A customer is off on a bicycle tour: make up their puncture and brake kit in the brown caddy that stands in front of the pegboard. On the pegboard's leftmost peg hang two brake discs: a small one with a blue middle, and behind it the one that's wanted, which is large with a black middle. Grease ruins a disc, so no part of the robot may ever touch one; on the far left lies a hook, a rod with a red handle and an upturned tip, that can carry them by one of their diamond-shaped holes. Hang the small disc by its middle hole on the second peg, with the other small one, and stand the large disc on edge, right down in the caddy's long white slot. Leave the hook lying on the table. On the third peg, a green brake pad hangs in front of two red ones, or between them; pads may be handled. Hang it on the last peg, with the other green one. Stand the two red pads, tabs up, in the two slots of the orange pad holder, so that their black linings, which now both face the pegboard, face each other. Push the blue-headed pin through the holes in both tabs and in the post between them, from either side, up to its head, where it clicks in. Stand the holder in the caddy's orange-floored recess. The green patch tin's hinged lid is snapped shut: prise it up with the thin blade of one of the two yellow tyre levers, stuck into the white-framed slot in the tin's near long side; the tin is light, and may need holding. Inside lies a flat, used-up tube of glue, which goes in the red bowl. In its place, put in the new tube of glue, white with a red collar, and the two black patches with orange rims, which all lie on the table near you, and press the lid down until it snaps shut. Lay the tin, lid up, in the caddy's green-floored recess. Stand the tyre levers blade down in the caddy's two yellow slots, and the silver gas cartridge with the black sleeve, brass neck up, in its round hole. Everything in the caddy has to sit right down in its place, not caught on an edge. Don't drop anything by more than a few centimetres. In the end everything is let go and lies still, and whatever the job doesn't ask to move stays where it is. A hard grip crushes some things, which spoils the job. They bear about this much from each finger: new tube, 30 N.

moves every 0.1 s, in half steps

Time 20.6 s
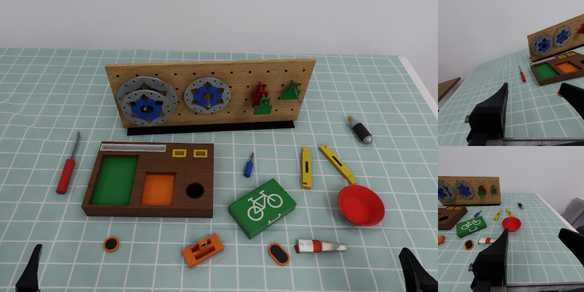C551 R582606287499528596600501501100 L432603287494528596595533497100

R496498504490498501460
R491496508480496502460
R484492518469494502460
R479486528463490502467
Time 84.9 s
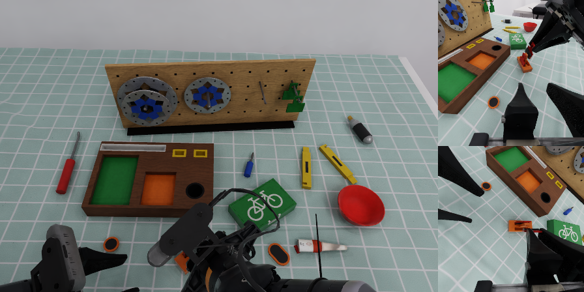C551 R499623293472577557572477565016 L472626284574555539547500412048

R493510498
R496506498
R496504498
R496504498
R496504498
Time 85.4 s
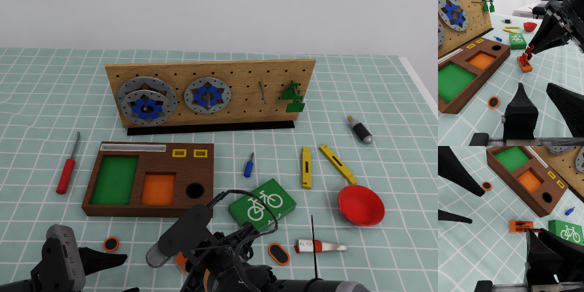C551 R499624293472577557572478566016 L472626284574555539547500412048

R497504497
hold
hold
hold
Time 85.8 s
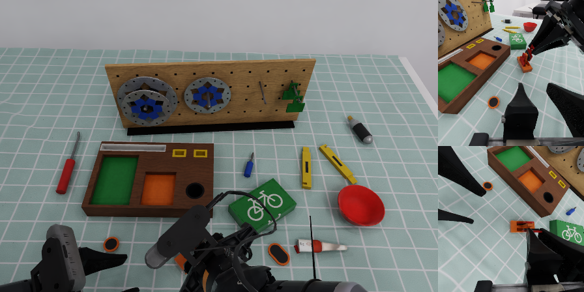C551 R498624293472577557572478566016 L472626284574555539547500412048

hold
R500502500
R499504501
R496506501
R494508500
R492508500
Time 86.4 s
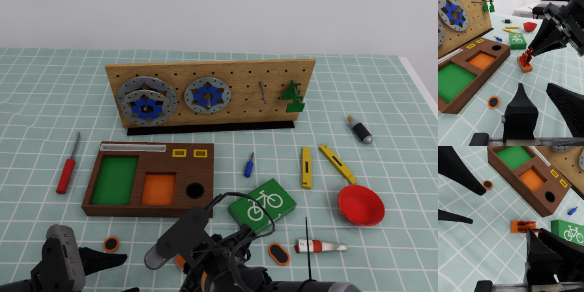C551 R498626293472578557572478566016 L472626284574555539547500412048

R492506500
R492506500
R493508501499498501490
R503514503
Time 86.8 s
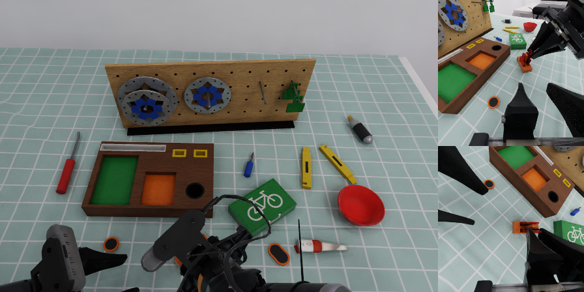C551 R497627293471578556572478566016 L472626284574555539547500412048

R510518505496502501490
R514516503
R514510506493502504490
R511502506491502511490
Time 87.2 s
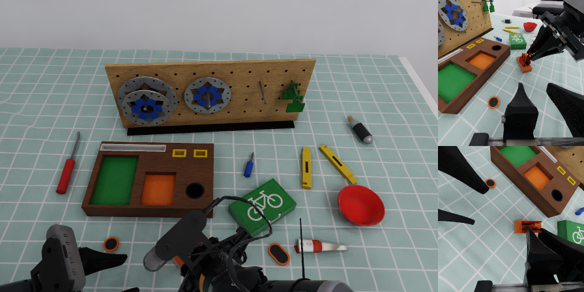C551 R497629293470578554572482567016 L472626284574555539547500412048

R511502506485502516490
R513502505482500522490
R513502505482500522490
R511504503484502518490
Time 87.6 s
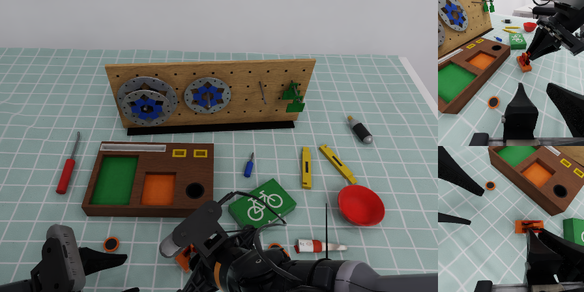C551 R498629294461579547573496568016 L472626284574555539547500412048

R503504500491500511490
R496504498494498505490
R497504497
hold
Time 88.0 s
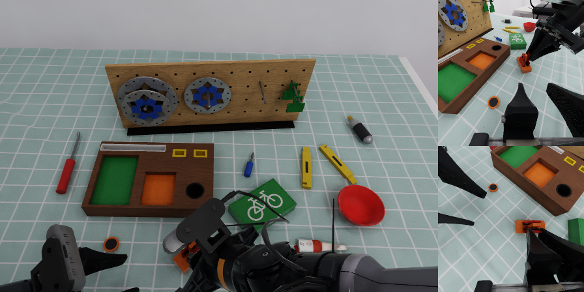C551 R497630293458579544573501569016 L472626284574555539547500412048

hold
hold
hold
hold
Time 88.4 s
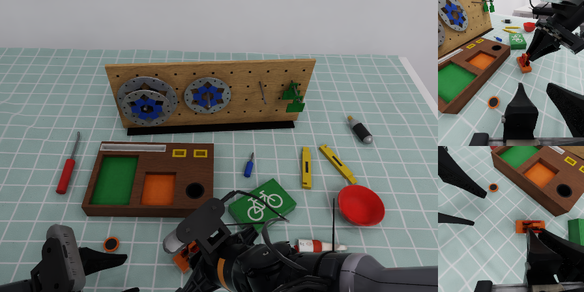C551 R497630293457579544572501569016 L472626284574555539547500412048

hold
hold
R503502500500502500516 L507498507502494496500
R503502500500502500516 L515496510500490492500
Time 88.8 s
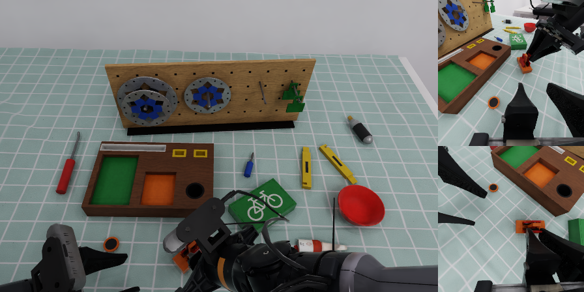C551 R497630293457579544573501568024 L473626285574554540548499412048

R503502500500502500513 L525494518500486489500
L529494519499484487500
L532494522499484487500
L530496524500484489500
